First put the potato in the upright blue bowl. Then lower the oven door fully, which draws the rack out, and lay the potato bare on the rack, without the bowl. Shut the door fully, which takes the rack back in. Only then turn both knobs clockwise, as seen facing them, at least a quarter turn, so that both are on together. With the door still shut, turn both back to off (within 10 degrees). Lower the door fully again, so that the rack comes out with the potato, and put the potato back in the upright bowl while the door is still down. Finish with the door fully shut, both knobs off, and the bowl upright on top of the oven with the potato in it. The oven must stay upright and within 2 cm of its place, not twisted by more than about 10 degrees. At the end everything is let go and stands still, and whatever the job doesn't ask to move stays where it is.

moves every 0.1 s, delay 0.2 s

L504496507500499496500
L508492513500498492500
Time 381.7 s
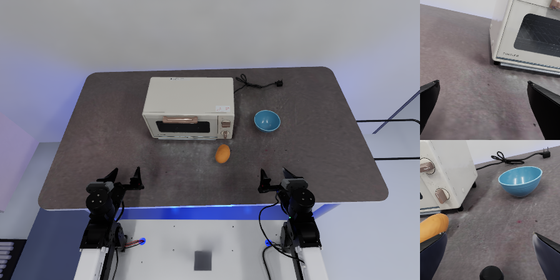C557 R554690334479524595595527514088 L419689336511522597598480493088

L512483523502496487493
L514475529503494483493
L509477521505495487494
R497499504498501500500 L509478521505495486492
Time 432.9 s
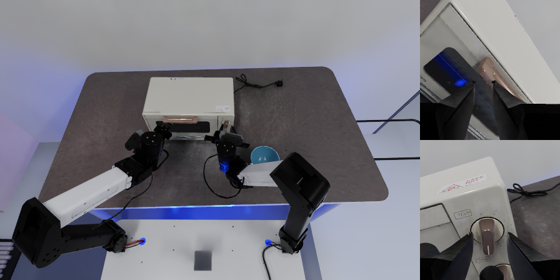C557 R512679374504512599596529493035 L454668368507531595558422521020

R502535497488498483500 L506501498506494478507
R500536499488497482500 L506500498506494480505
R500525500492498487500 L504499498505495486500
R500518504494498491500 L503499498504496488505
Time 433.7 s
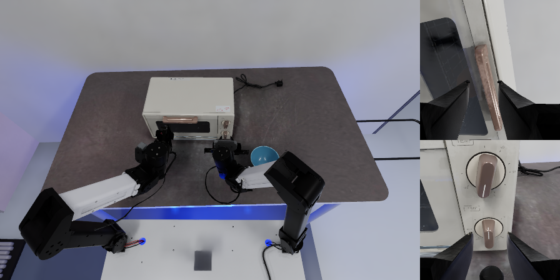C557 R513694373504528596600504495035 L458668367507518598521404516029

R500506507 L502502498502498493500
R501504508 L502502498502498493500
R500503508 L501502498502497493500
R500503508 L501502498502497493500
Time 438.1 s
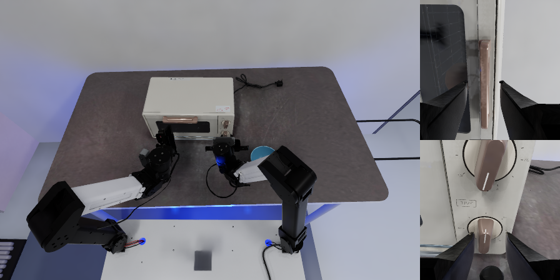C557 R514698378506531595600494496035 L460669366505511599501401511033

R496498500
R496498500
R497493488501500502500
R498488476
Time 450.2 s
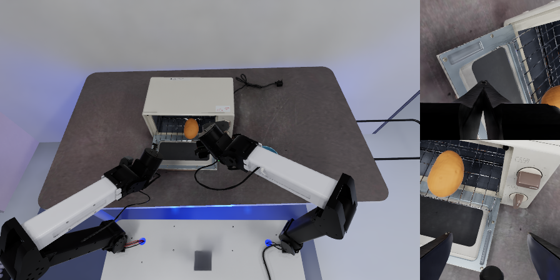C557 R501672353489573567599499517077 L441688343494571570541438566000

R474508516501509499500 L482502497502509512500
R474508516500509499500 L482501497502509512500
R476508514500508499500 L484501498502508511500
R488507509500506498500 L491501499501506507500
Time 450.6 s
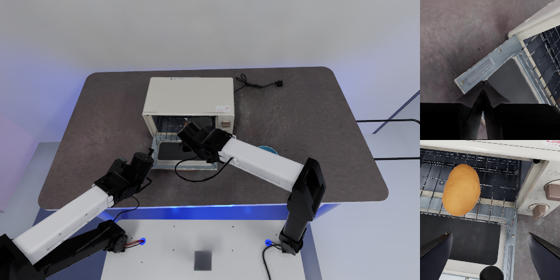C557 R487675360496573569600499506077 L433689341490568573559445559000

R491506507500505498500 L493500499501506505500
R490505508500505498500 L493500499501506505500
R489506507500504498500 L494501499501505505500
R493507506500504498500 L496501499501505504500
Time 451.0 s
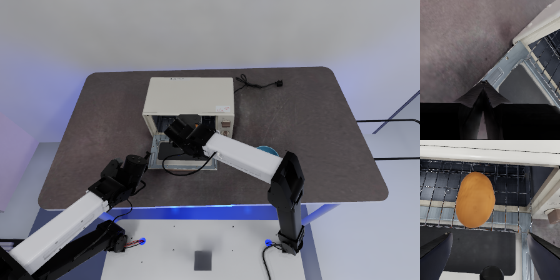C557 R481676364500573569600500500077 L428689341488566574567450555000

R495505505500504498500 L496500500501504503500
R496505504500503498500 L497500500501504502500
R497505504500502497500 L498500500501503502500
R497505504501502497500 L498500500501503502500
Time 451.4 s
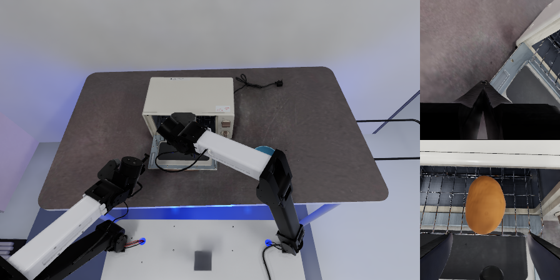C557 R477677365502573568600500497077 L426689340488565575572453552000

R497505504501503497500 L498500500501503502500
R498505503500502498500 L498500500501503501500
R501505501
R502504501 L502499501
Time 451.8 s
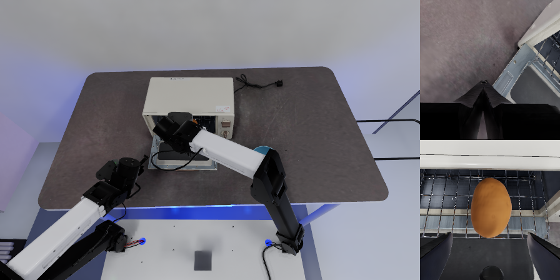C557 R475677367504573569600499495077 L425689340487564575574456550000

R502504501 L503499501
R502504501 L502499501
R502504500
R502503500
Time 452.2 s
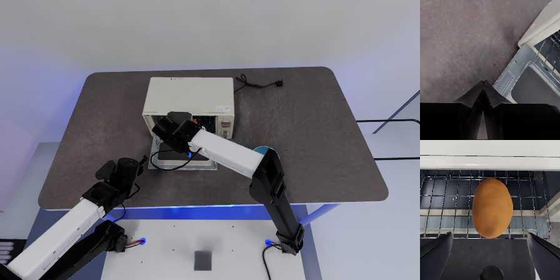C557 R475678367504573568600499495077 L425689340488564576574455549000

R502501501
hold
hold
hold
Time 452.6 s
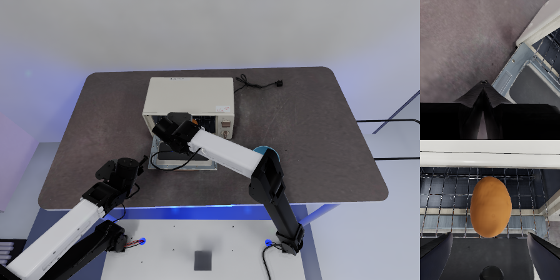C557 R476678367505573568600498495077 L425689340489564576575455549000

R501509513500502499500
R501516525500503500500
R501514522
R500512523500501501500
R497514526501501501500
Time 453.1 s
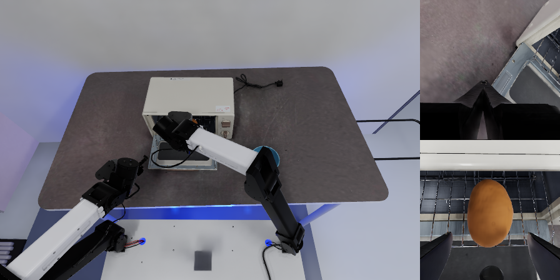C557 R476682372508573568600497491077 L425689340489564576575455549000

R497514519
R500514516
R498511515
R496509510499498502466
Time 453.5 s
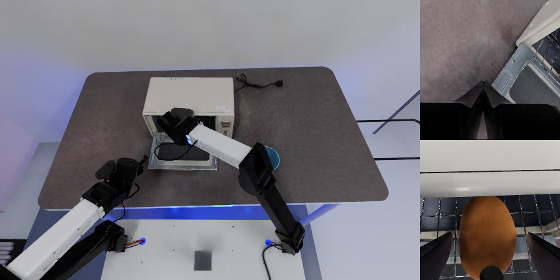C557 R478688380511572569599496488077 L425689340489564576575455549000

R497505504499498501466
R497499501500499502478
R497499501500499502483
R497499500500499501483
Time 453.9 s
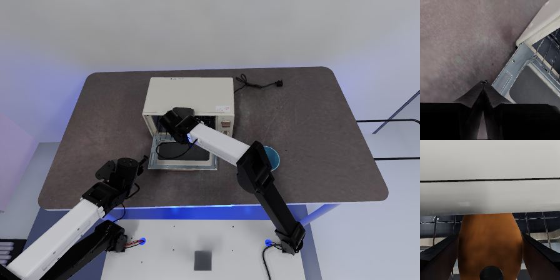C557 R477691383510572568599497489061 L425689340489564576575455549000

R497499500500499501483
R498490491
R498482483
R498477472
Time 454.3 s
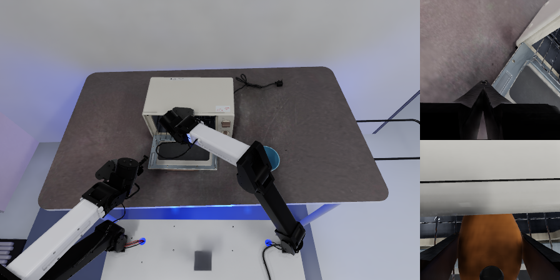C557 R477690382509573568599497490061 L425689340489564576575455549000

R499478466
R502483468
R503489479
R503475481
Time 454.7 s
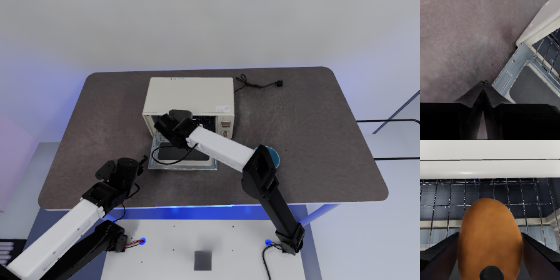C557 R475683371507573568600498492061 L425689340489564576575455549000

R503460477
R504466483
R504484491
R505500499
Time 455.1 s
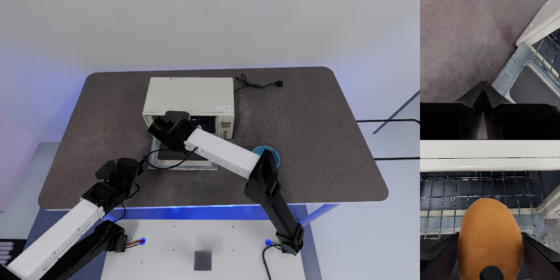C557 R474672363506572569600499492061 L425689340489564576575455549000

R504500501
R503500501
R503500501
R502500501
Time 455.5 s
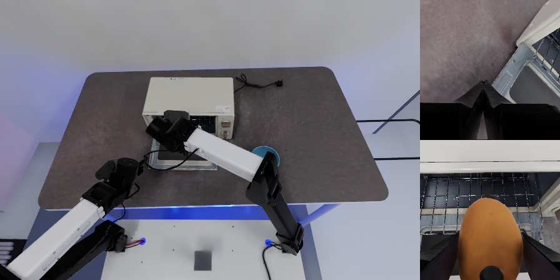C557 R475672363507573568600498491061 L425689340489564576575455549000

hold
hold
hold
hold
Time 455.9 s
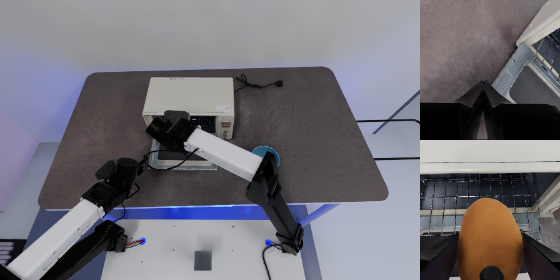C557 R475672363508572569600498490061 L425689340489564576575455549000

R514503498499499500490
R527507496498499500490
R533506497497498502490
R531505496498497503490
R531507495497497503490
R531507494497496502490
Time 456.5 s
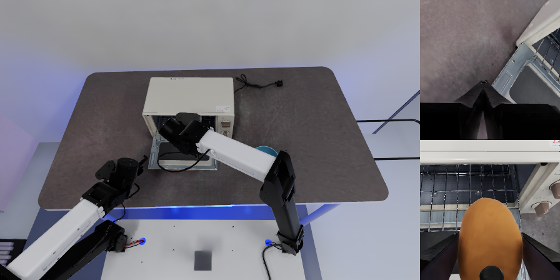C557 R488675362510574566599496490061 L425689340489564576575455549000

R531507495497496502490
R531507495498496503490
R531507495498496503490
R531506495498497503490
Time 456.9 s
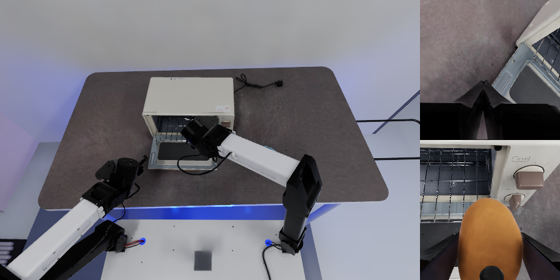C557 R503679360508577564600496492061 L425689340489564576575455549000

R531507495497496502490
R531508495497496502490
R531507495497496502490
R531507494498496503490
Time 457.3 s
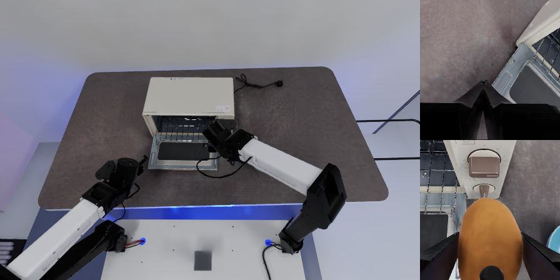C557 R517683358507579561600496493061 L425689340489564576575455549000

R531507494498495503490
R530507495498495502490
R530506496498495502490
R530507496498495502490
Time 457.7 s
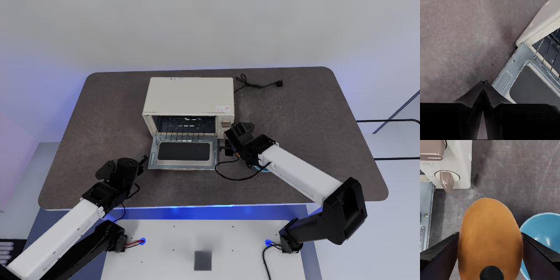C557 R531686355506582557600496495061 L425689340489564576575455549000

R527506496499495503490
R516503497500496503490
R511501499500496502490
R511501499500496502490
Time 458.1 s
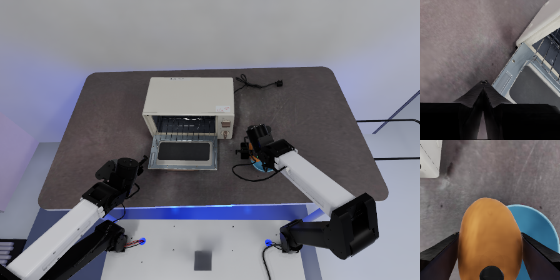C557 R543690353504584555600497497061 L425689340489564576575455549000

R512501499500496502490
R508500499501496503490
R505499500501497503490
R503499500501497502490
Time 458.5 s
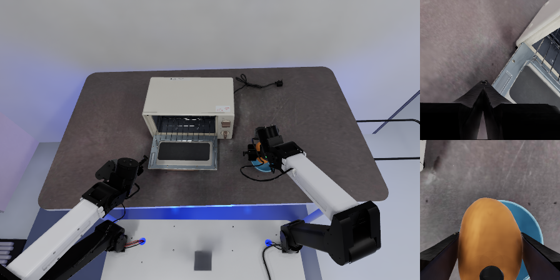C557 R549691353504585553600497498061 L425689340489564576575455549000

R502499500501497502490
R502499500501497502490
R502498501501497503490
R502498501501497503490
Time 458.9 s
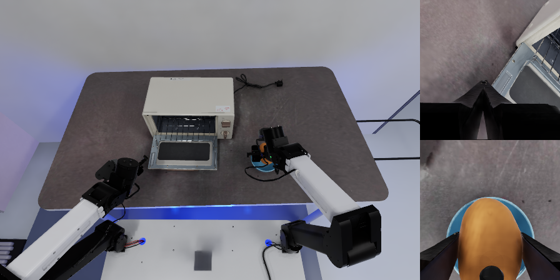C557 R552692352503585552600497499061 L425689340489564576575455549000

R499498501502497502490
R496497501502497502490
R495496502502497502490
R495496502502498502490
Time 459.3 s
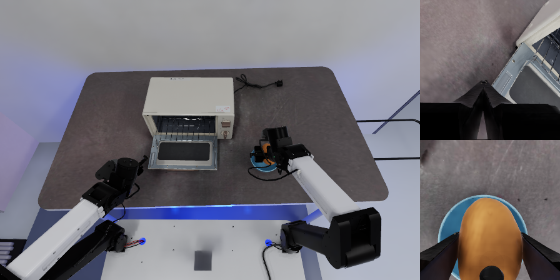C557 R554693352503585552600497499061 L425689340489564576575455549000

R495496502502498502490
R495496502502498502490
R495497502502498502490
R497498501
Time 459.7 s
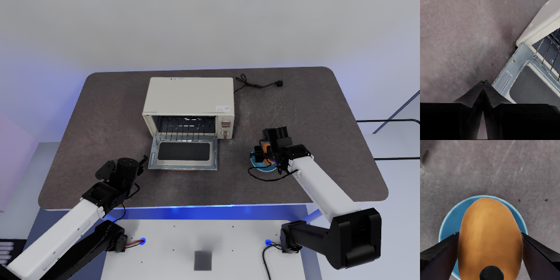C557 R554692352502585552600498500061 L425689340489564576575455549000

R498499501
hold
hold
hold
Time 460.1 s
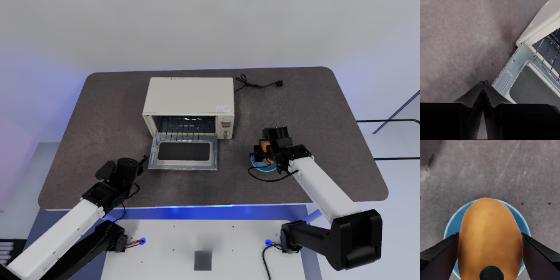C557 R553692352500584554600499501061 L425689340489564576575455549000

R499514500
R498528499
R498532500 L504502500501503504500
R499527502 L508504500501505508500
R499521504 L512506500502508514500
R500518503 L513506500503510517500
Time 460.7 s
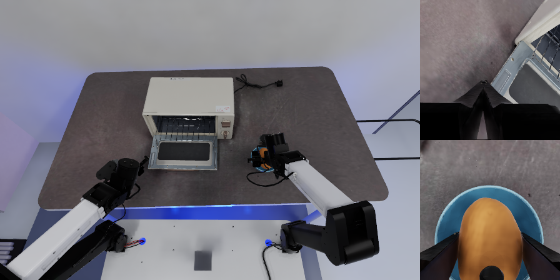C557 R552703351500585553600499502061 L427690340490563577578457546000

R500509503 L514507501504511519500
R501503502 L514506501504511519500
R501500501500501500514 L514505501504511519500
R501500500500501500509 L514505501504511518500
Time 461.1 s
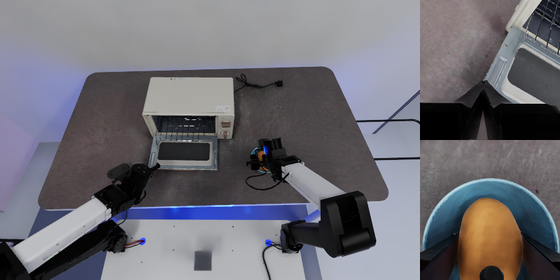C557 R552707352499584554600499502061 L433694339488559580591475532000

R501488497499501500507 L515509501504511518500
R501476495 L515513501504511518500
R508475491503501503487 L509523501503507512500
R514483488506502505487 L504529502503503506500
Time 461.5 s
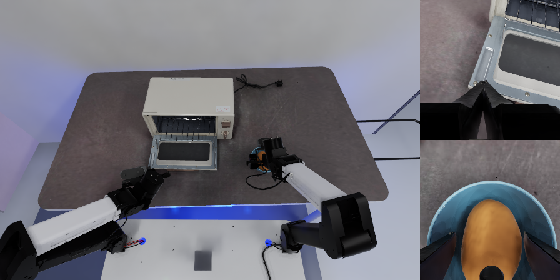C557 R552703352499584554600499502070 L439698339488553584599496517000

R515490488506501506492 L502527502
R516494490508500507482 L502520508
R517497492510500508482 L502514511
R515498494510500508489 L502512512
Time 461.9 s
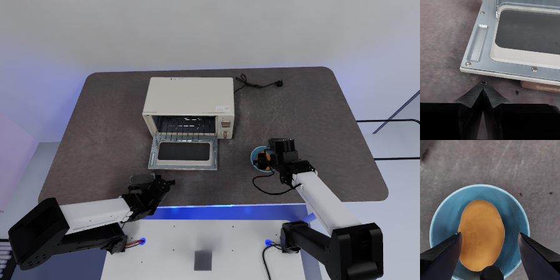C557 R558698348495579561600507499051 L439709340487552585599502514000

R507497498507499505500 L502507507
R506496498506499504483 L501503506
R507497497506500504483 L501502506
R508498497505500504490 L501503506
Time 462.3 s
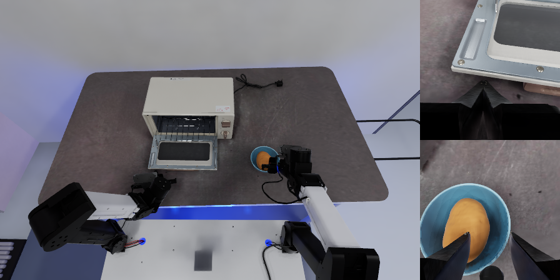C557 R562697346490572569599515499034 L439712343488551585599501514000

R506498498505499503500 L501502506
R506498498505499503500 L501502506
R506498498505499503500 L501502505
R506497498505500503500 L501502505
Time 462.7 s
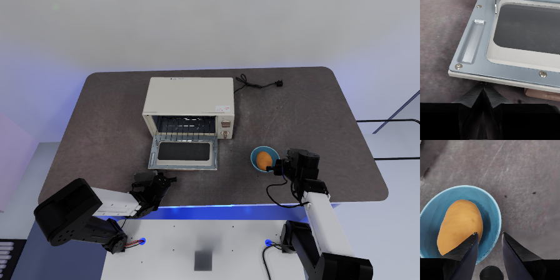C557 R565697344487567573598520499025 L439713345487551585599501514000

R503497499503499502500 L501501504
R501498499 L501500502
hold
hold
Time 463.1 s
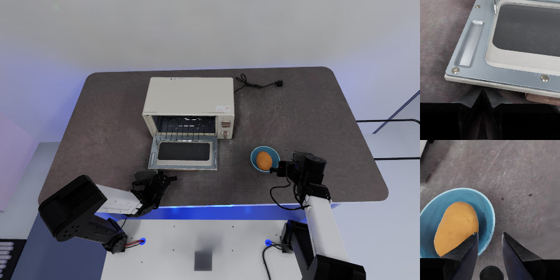C557 R567696344485564575597522500025 L439714346488551585599501514000

hold
hold
R499510507 L501488501
R498520514 L501476500
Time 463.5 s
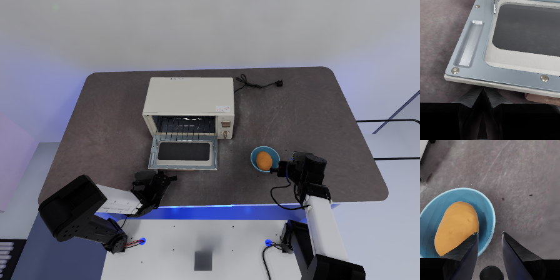C557 R567696344485564575597522501025 L440714346488551585599501514000

R498521518 L500466503
R499515519503502500500 L500462506
R500507514503502500500 L500472505
R500506512 L500473509
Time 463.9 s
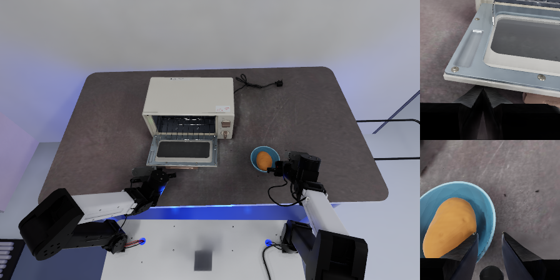C557 R565704349483565574597523502025 L440703347488551585599500513000

R500507512 L500471513
R500507511 L500472513
R501502507501501499475 L500472516
R501499503501501499475 L500473520
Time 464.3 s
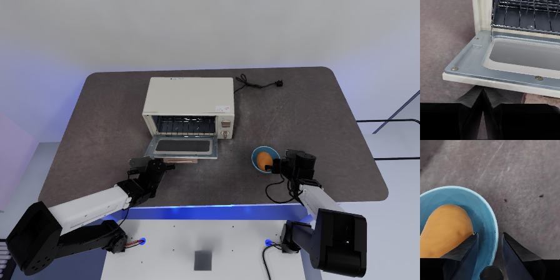C557 R565707352483564575597523502025 L440693351488550585599500514000

R501499501501501499487 L500476519
R501486501500501500489 L501476523
R501473501500501500489 L501476529
R501463501500501500490 L502475533
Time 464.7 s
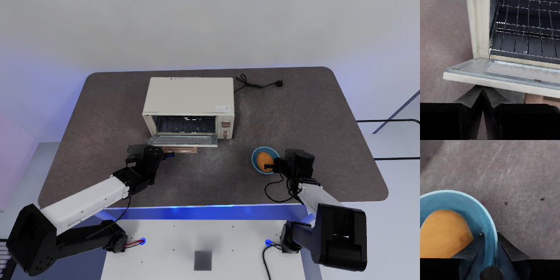C557 R565707353484564575597522502011 L440685358488551585599500514000

R501463499 L502478533
R501476498 L502487521
R501491498 L501492520
L501494523
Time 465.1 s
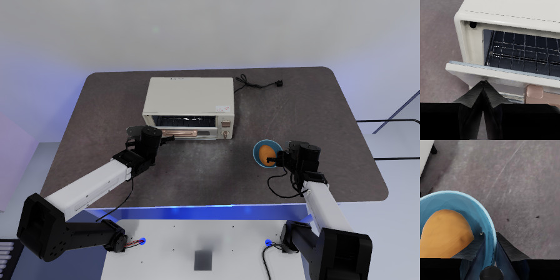C557 R565692354485563576598522502010 L441675370488550586599500514000

L501494526
R501497502 L502495524
R501497502 L499491501498501500514
R500498501 L496487481499501500509
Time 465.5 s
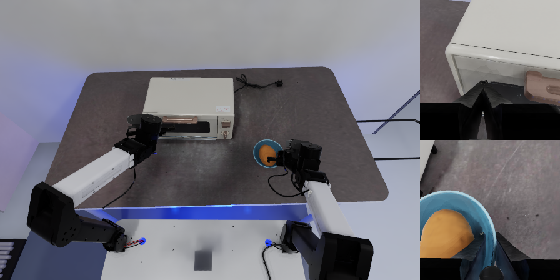C557 R565693353485564575597522501010 L441672380488550586599500514000

L496488476499501500506
L497489482498500501540
L495489487498499501540
L495486490499499501540
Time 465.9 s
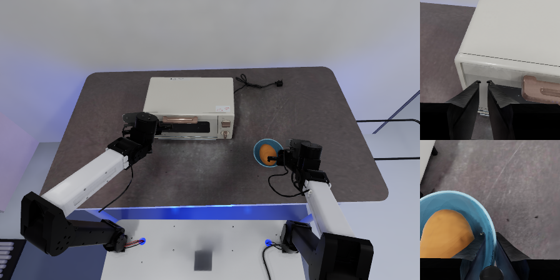C557 R565692353485564575597522501010 L440667374489550586599500513015

L496487492500499500540
L497491493499499500536
L498493494499499500521
L498494495499499500508
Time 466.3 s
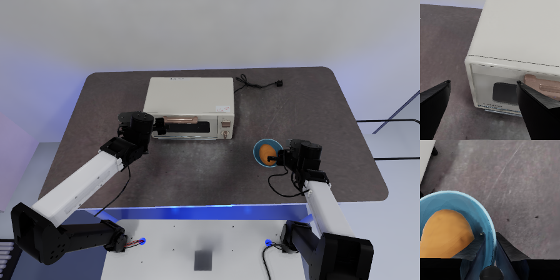C557 R565692353485564575597522501010 L438662371489551585599500513073

L498494496
L498494496
L498493496
L498495496
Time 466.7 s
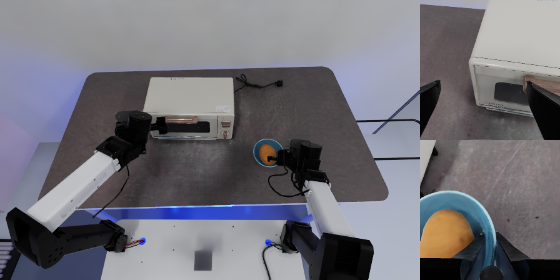C557 R565692353485564575597522501010 L438659369489551585599500513086

L499498498
hold
hold
hold
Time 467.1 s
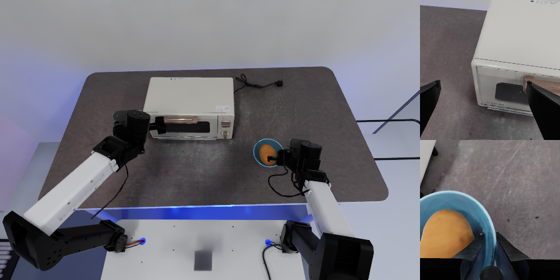C557 R565692353485564575597522501010 L437658368489551585599500513086

R494487506500499500490
R487473512500498500490
R480458518499497500490
R477454518498497500490
R475453519497497500490
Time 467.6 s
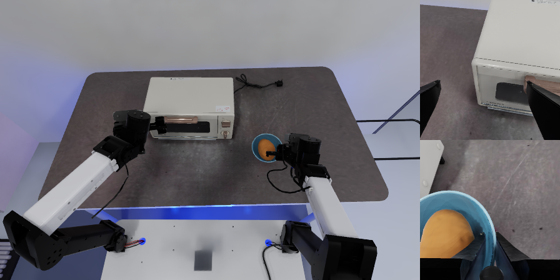C557 R561682358483563576598522504010 L437658368488551585599500514086

R474454519496497500490
R472458522496497500490
R470460524496497500490
R467466528496496499490
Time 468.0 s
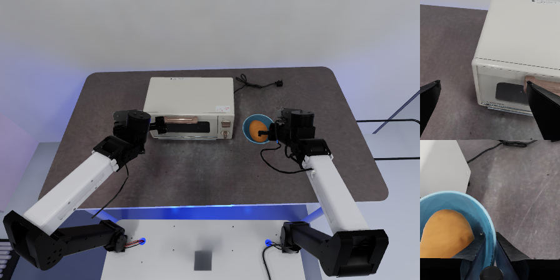C557 R550662367479563575597522509010 L437658368488551585599500514086

R465469530496496499490
R469477526496496499490
R474483521496497499490
R477487519496497499490
